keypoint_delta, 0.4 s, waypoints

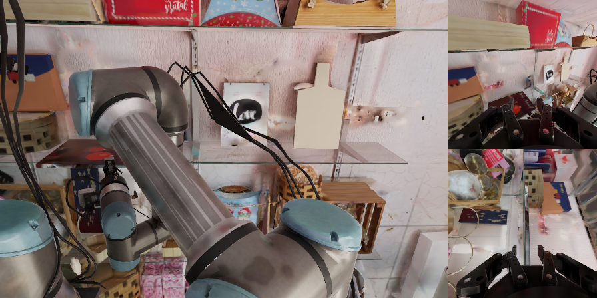R -357 413 822, -40 1 92, -1 -100 1, 52. L -476 84 670, 40 39 83, 90 1 -43, 58. Camera 418, 1 38 93, 100 -2 0

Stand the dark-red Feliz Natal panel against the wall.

R489499528498488500499509500 L500500500496500502504500498
